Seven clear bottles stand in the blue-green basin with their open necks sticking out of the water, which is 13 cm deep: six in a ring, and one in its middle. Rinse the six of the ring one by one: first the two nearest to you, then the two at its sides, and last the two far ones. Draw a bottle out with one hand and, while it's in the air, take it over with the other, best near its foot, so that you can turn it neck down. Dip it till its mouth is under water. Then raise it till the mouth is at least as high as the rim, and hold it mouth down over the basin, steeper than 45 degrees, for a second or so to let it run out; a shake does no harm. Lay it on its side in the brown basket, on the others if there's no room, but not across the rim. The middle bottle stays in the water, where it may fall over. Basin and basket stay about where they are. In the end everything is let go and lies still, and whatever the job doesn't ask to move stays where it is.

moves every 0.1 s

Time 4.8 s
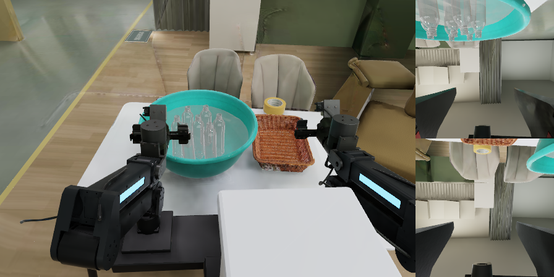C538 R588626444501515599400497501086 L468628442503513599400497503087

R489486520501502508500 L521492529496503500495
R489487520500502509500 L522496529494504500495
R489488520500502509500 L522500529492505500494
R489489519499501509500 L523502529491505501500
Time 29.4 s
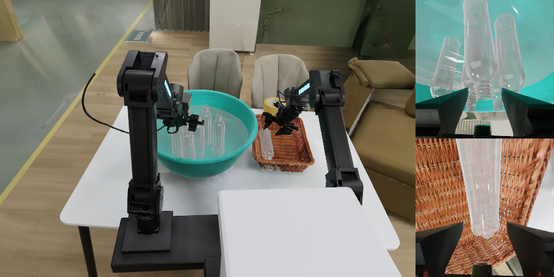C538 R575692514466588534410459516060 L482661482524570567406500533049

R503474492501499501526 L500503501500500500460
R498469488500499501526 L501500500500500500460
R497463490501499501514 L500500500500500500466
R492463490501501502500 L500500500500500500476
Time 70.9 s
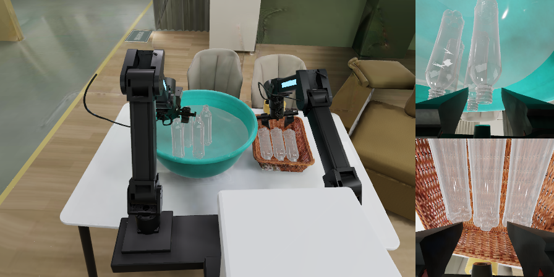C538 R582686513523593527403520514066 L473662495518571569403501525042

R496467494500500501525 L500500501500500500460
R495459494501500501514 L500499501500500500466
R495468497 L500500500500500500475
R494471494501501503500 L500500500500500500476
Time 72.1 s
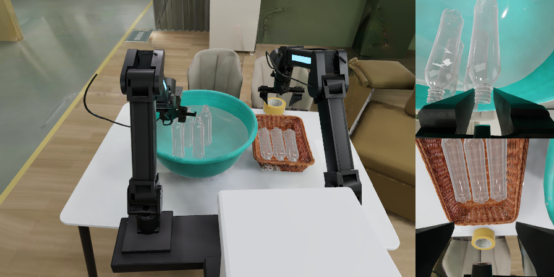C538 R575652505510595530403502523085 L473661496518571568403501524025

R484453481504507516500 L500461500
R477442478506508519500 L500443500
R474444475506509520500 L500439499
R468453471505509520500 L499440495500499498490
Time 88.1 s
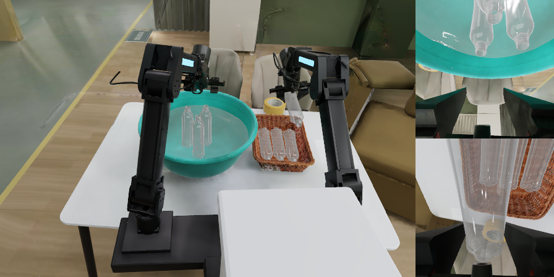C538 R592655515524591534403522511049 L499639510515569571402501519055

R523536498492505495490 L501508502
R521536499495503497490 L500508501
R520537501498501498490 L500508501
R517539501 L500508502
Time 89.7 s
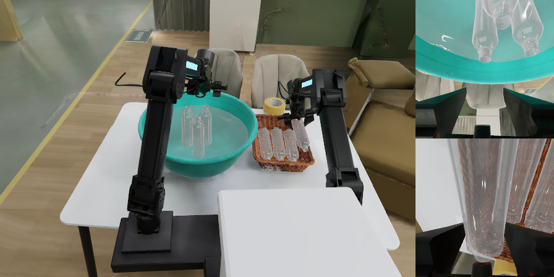C538 R606687516528591529404526513049 L501644512514570570402501518055

R502514497 L499505501
R502512496 L499505501
R501509496 L499504501
R500507496 L499504500
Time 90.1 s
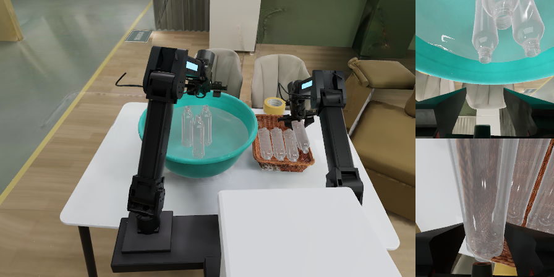C538 R606688516528591529404526513049 L501644512514570570402501518055

R500506497 L499503500
R500506497 L499503500
R500506497 L499503500
R500505497
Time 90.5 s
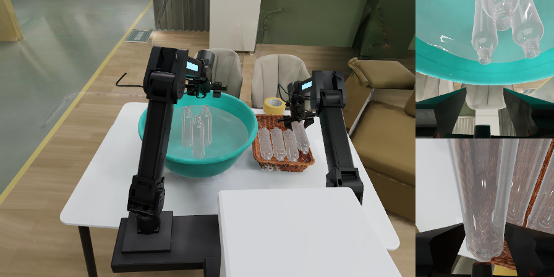C538 R606689515528592528404526513049 L501645513513570570402501518055

R500503498
R500502498
hold
hold
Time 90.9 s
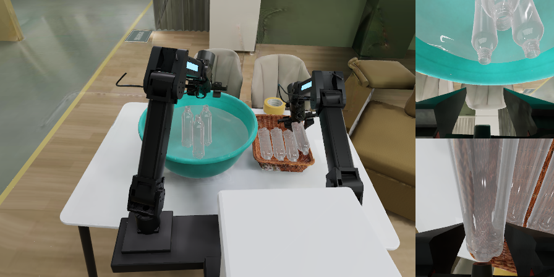C538 R606690515528592528404526513049 L501645513513570570402500517055

hold
hold
R500500500500501500514 L500514502
R500499501500501500512 L500529504
R497490497500500500509 L499536504
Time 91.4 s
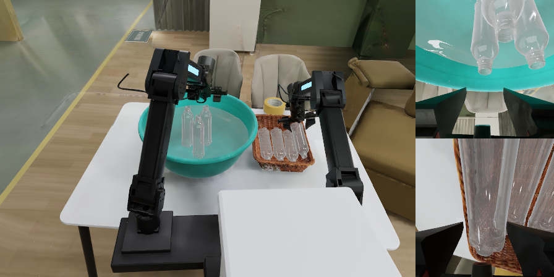C538 R606690515529592527404526514059 L501652513513571570402500517055

R493480494 L499532504
R490468492 L500521505501500500493
R489461492 L500516504501500500493
R492472493 L500509503501500500495
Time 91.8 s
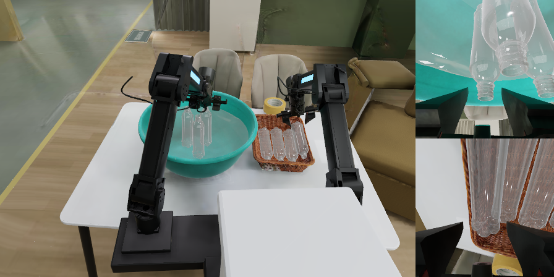C538 R603679512529592528404526513059 L501661514513571570402500517049

R490474492500501500526 L499504502501500500460
R488471489499501500526 L499500501500500501460
R485464489500501500515 L499500500500500501465
R489475494 L499500500500500501475
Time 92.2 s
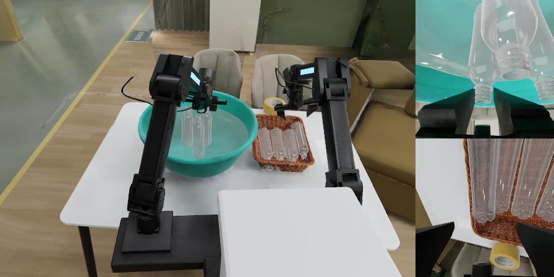C538 R598669509529592528404526513084 L501661515512570570401500517025

R488479491500501502500 L498500500500500500476
R484477487500502504500 L499500500500500500476
R477468487501502506500
R482478492502502505500
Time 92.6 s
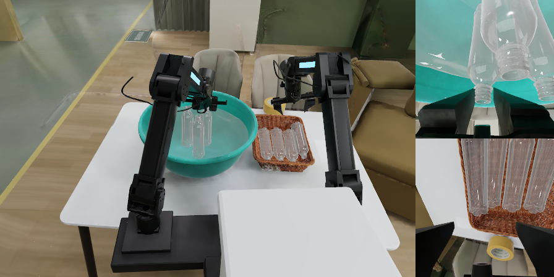C538 R592660506526592528404522515085 L501661515512570570401500517025

R482482489501503507500
R480479487501504509500
R474471486503505511500
R480479491503503508500
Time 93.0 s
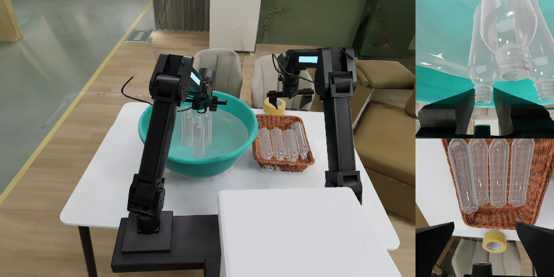C538 R584653501518594530403512520085 L501661515512570570401500517025

R474477487503505511500 L500481499
R466470482503507515500 L500463498
R457461480505508518500 L498446496503498496490
R455462479505508519500 L496440493505497493490
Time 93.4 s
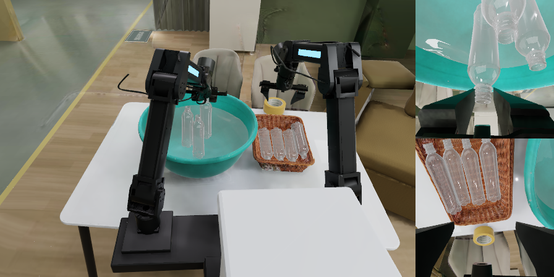C538 R571642495504594534404494528085 L501648513513568572401502516025

R462471481504509519500 L492452489507495488490
R469475485504510519500 L490465486508493484490
R471477488505509520500 L490470486509492482490
R470476490506509520500 L492466487511492481490
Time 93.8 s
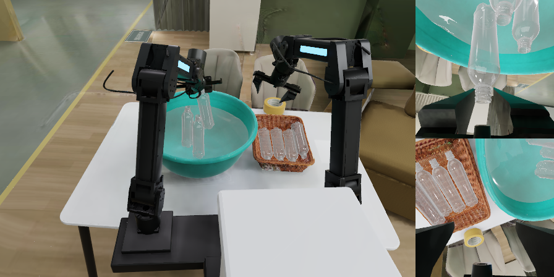C538 R559634489487591539412471538085 L496635507517559579402518508025

R469475491507509520500 L493464486513492481490
R469476491506509519500 L493467485513492481490
R468476491506509519500 L493469484512493482490
R468476491506509520500 L493469483512493482490
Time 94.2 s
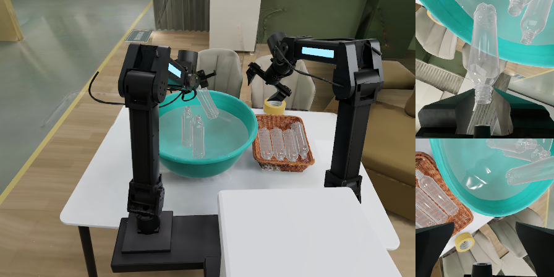C538 R548627484471583548427449545085 L492625500520544588408538502025

R468476492507509520500 L494470481512492481490
R468476493507509520500 L494472479512492481490
R470477494507508520500 L494473478512492481490
R472479496507509520500 L494474477513492482490
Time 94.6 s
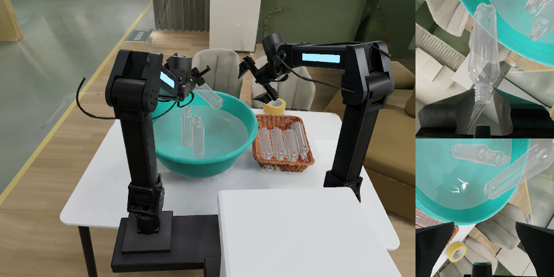C538 R536622481459571557446430548085 L489617491518527594418558499025

R477482498507509520500 L494476476513491482490
R482484500507509520500 L496477475513491482490
R488486502507509520500 L496480475512492482490
R489486502507509520500 L496483476512492482490
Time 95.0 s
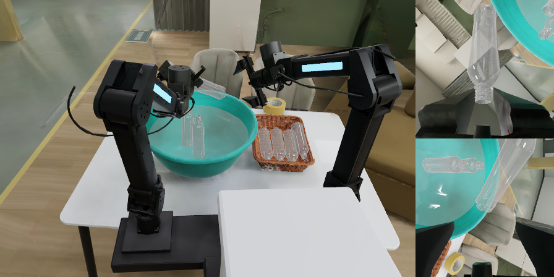C538 R529620479451556566470418548085 L487612481512511599433574500025

R491486502507509520500 L497487478512491482490
R492486502507509519500 L497489479512492482490
R495487503506506512500 L497490487509494487490
R496488503505503508500 L498489489508496490490
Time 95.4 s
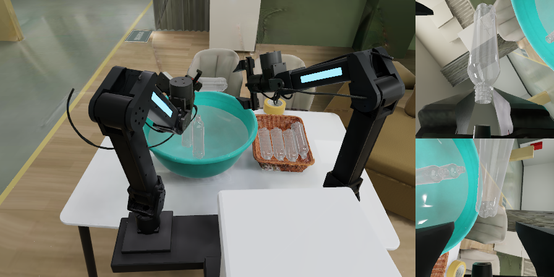C538 R526618480448543574491411545085 L486610474504499600447585503025

R497490502504502506500 L500491488506496492490
R496493500503502505500 L500492488505497493490
R496493500503502504500 L499493490505497494490
R498494501503501503500 L499495493504498496490
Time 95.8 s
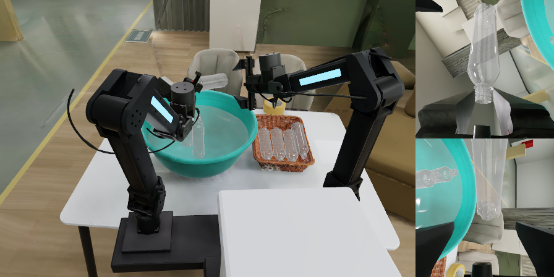C538 R525617480448538576497410543085 L486609470500493600453588506025

R497495501502501502500 L499495497502499498490
R494495501 L500496499
R493496501 L500497499
R493495502 L500497499
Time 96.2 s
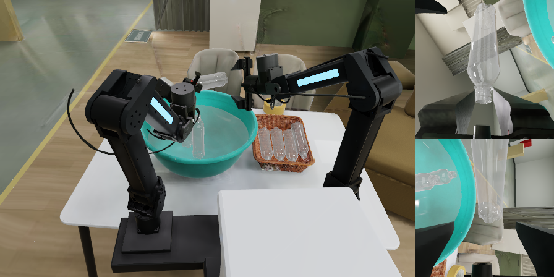C538 R523618480448538577498410543085 L486609470500492600454589507025

R496495502 L500497499
R498494501
R499494501
R499494501
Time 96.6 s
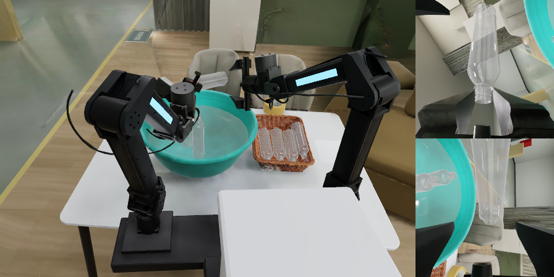C538 R522618480448538577498410543085 L486608470500492600454589507025

R499494501
R500495501
R500496500
R500497500
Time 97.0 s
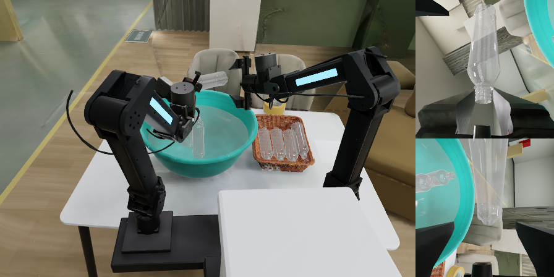C538 R522617480448537577499410543085 L486608470500492600454589507025

R500498500
R500498500
hold
hold
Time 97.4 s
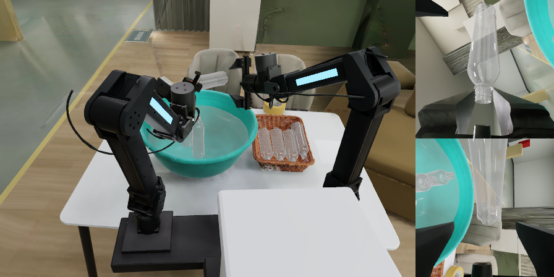C538 R522616480448537577498409542085 L486608470500492600454589507025

hold
hold
R492502510501498501500
R484505520501496501500
R480509524501494501500
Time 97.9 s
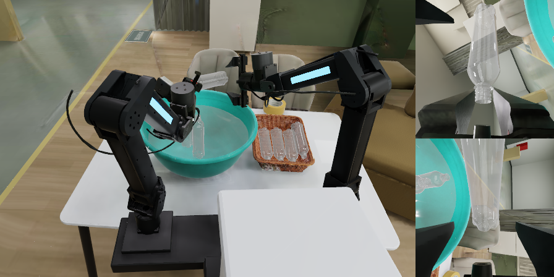C538 R518617486446535576498409541085 L486608470500492600454589507025

R480510523501493501500
R481509521501494501500
R482509520500496501500
R486509516
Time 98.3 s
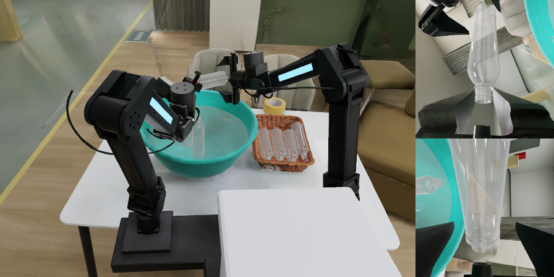C538 R511620494441533574497408539085 L486608470500492600454589507025

R489508512
R494506505499499500460
R497505501499499500460
R498504500499499500460
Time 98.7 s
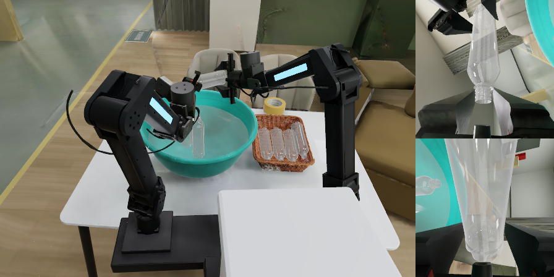C538 R510621496441533573497408539051 L486608470499492600455589507025

R499504500499499500460
R499504500499499500460
R499504500499500500460
R499503500500500500460
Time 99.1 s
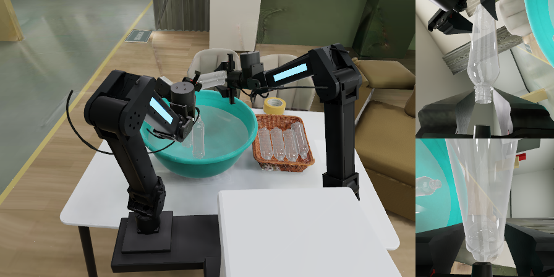C538 R509621496440533573497408540049 L486608470499492600454589507025

R500502500 L501501500500500500532
L501500500501500500532
L501500500501500500526
L499500500500500500507
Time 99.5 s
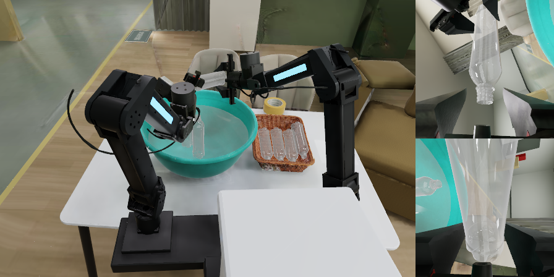C538 R509621496440533573497408539049 L486608470499491600455589507055

hold
hold
hold
L491499490
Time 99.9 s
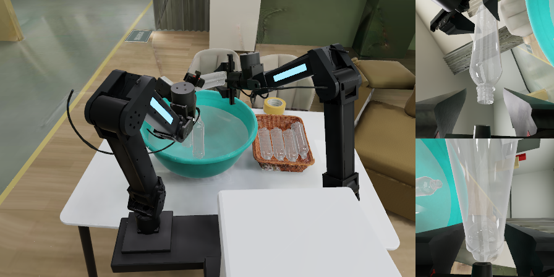C538 R509622496440533573497408539049 L486608469500492600455589507055

L482497480
L474497480499501502500
L471501485497504505500
R500500500514492483490 L472504492493507511500
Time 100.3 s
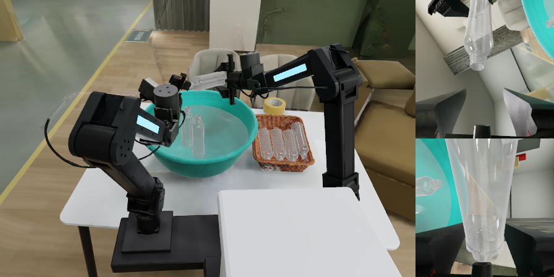C538 R509622496440533573494407537049 L475606463501493600451587507055

R500500500528485466490 L474505496491510515500
R500500500537481456490 L478506499490511517500
R500499500540480453490 L481505501491512518500
R500499500540479452490 L485505503491512518500
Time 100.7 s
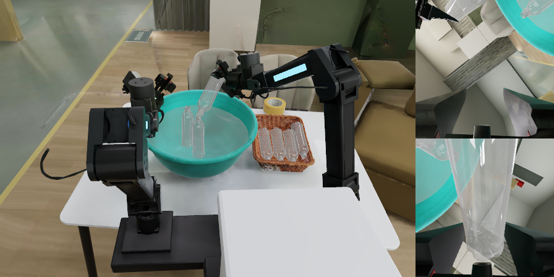C538 R510621497440533573443419490049 L465608463513507599436576503055

R500499500540479452490 L488504504492512518500
R500506503532487467490 L491503504492511517500
R499514505523495481490 L492502504492511518500
R497522497520500489490 L494502503492511518500
